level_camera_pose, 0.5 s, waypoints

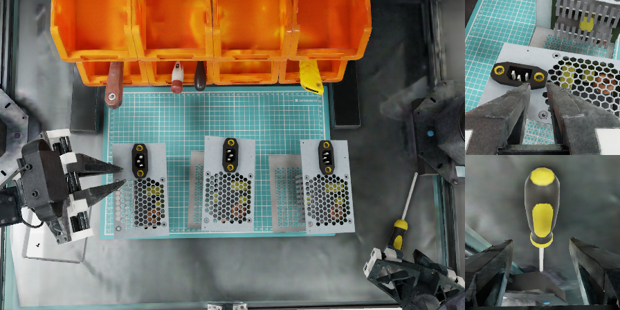R 320 748 -54, 17 87 47, -94 0 33, 47. L -162 616 67, 75 61 24, 27 5 -96, 13. Camera 806, 2 99 16, 100 -2 0
R580687237517587547406500533047 L459654267575561524527505404013

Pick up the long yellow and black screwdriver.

R580691238516587547406500533048 L459654267575561524527505404012
